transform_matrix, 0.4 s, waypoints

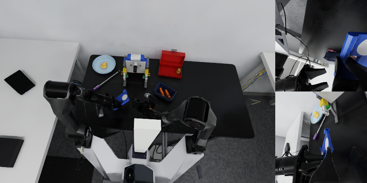R 216 32 163, 70 53 -48, -3 -64 -77, 38. L 204 129 119, 9 -74 -67, 90 35 -26, 14. Camera -150 14 988, 46 1 -89, 5 -100 2
right matrix: 0.712 -0.034 0.701 0.216 -0.553 -0.642 0.531 0.032 0.432 -0.766 -0.476 0.163; gripper: 0.038
left matrix: -0.426 0.900 0.091 0.204 0.580 0.348 -0.736 0.129 -0.695 -0.261 -0.670 0.119; gripper: 0.014

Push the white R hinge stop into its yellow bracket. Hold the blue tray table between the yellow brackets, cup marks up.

right matrix: 0.712 -0.030 0.702 0.203 -0.595 -0.558 0.579 0.043 0.374 -0.829 -0.415 0.159; gripper: 0.039
left matrix: -0.432 0.897 0.089 0.204 0.576 0.351 -0.738 0.129 -0.694 -0.267 -0.669 0.119; gripper: 0.000
